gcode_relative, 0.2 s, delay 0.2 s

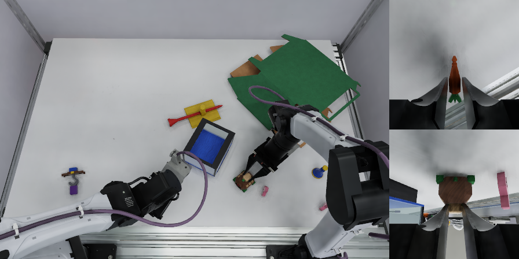R 230 -175 49, -27 33 -91, -77 -64 -1, 20. L 144 90 45, 35 -26 -90, -61 -79 -1, 16. Camera 1 -7 860, 42 0 -91, 1 -100 0

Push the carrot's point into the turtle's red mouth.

T1 G91 G1 X0.0 Y0.0 Z0.0 A0.0 B0.0 C0.0 S0.0
T2 G91 G1 X0.2 Y-17.4 Z-1.2 A-0.1 B-0.1 C-1.3 S0.0
